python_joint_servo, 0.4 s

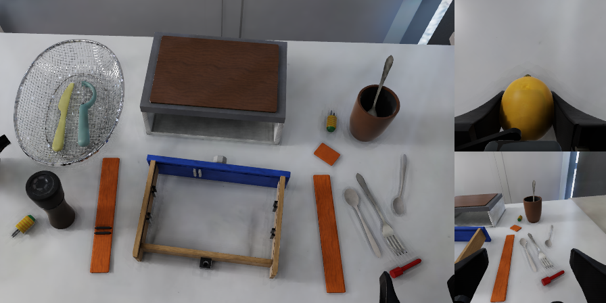R joints 4 0 1 2 19 4, 180 -292 167, 97 3 -25, 1 -100 -9, 100. L joints 18 117 -66 26 18 -48, 417 494 27, 37 33 -86, 66 -75 0, 51. Camera 5 7 861, 49 -1 -87, 2 -100 3
right.servo_j([0.077, -0.007, 0.021, 0.028, 0.329, 0.072])
right.gripper.move(0.100)
left.servo_j([0.314, 2.043, -1.159, 0.457, 0.317, -0.836])
left.gripper.move(0.051)

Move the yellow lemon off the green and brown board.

left.servo_j([0.312, 2.042, -1.152, 0.455, 0.320, -0.846])
left.gripper.move(0.073)
